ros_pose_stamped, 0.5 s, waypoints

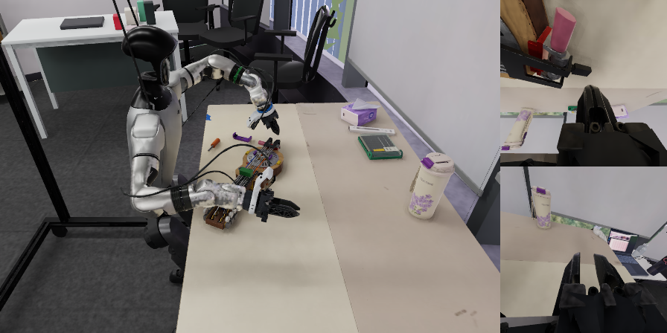R 376 -322 166, 97 -16 -16, -12 -96 25, 21. L 377 206 72, 43 2 -90, -5 100 0, 0. Camera 257 -963 768, 1 81 -59, 100 -2 0
right_pose: {position: {x: 0.3762, y: -0.3222, z: 0.1663}, orientation: {x: 0.760, y: 0.034, z: 0.636, w: 0.133}}
right_gripper: {position: 0.0205}
left_pose: {position: {x: 0.3773, y: 0.2059, z: 0.0721}, orientation: {x: -0.022, y: 0.975, z: 0.007, w: 0.221}}
left_gripper: {position: 0.0000}

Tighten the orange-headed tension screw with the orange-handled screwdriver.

right_pose: {position: {x: 0.3763, y: -0.3221, z: 0.1664}, orientation: {x: 0.760, y: 0.034, z: 0.636, w: 0.133}}
right_gripper: {position: 0.0206}
left_pose: {position: {x: 0.3459, y: 0.2243, z: 0.0942}, orientation: {x: -0.136, y: 0.978, z: -0.029, w: 0.158}}
left_gripper: {position: 0.0400}
